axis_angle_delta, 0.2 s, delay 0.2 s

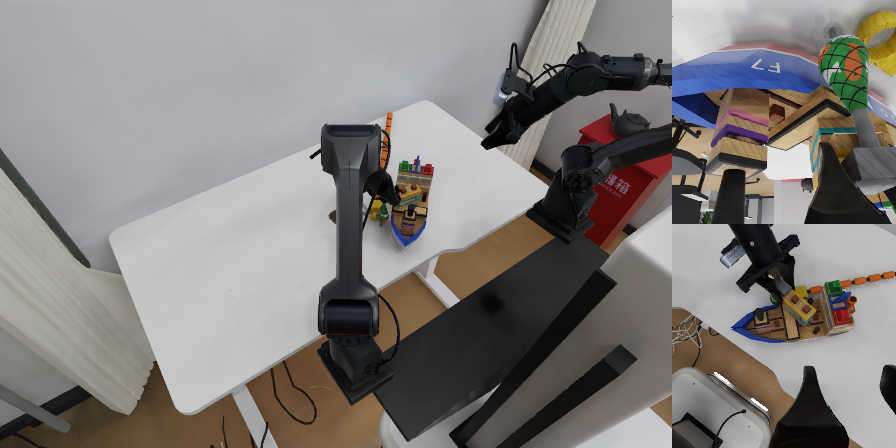R 163 -197 343, 47 31 -83, 55 -83 0, 49. L 296 -59 121, -10 -54 -83, 98 -18 0, 31. Camera -257 508 932, 53 -37 -77, -57 -82 0

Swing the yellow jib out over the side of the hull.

right rotation: 0.86 -0.51 0.00 0.1; gripper: 5.0
left position: 0.3 -0.8 1.5; rotation: 0.83 -0.21 -0.52 17.1; gripper: 0.0
